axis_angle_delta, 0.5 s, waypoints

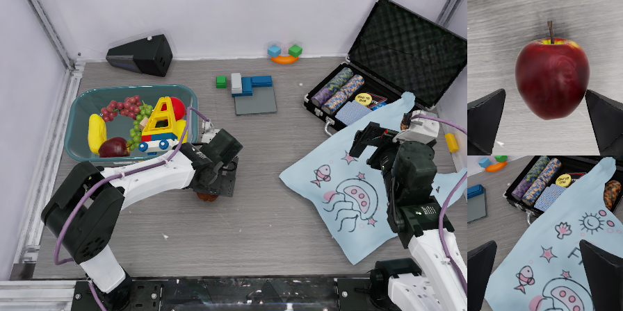R 302 -295 218, 97 -10 -23, -15 -96 -23, 85. L 268 105 55, 47 4 -88, -13 -98 -12, 85. Camera -172 14 970, 50 2 -87, 0 -100 -2

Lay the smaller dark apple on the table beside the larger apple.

right position: 0.0 0.0 0.0
left position: 0.4 1.3 6.9; rotation: -0.13 -0.28 -0.95 6.2; gripper: 8.5
